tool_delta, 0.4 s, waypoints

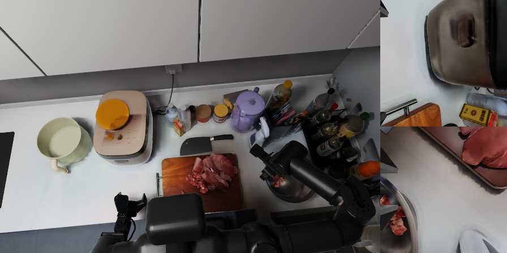R 351 1206 247, 0 100 1, 69 -1 72, 43. L -292 1231 162, 3 57 82, 100 1 -5, 107. Camera 1342, -1 93 38, 100 1 0

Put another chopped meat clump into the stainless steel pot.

R611394504500499474500
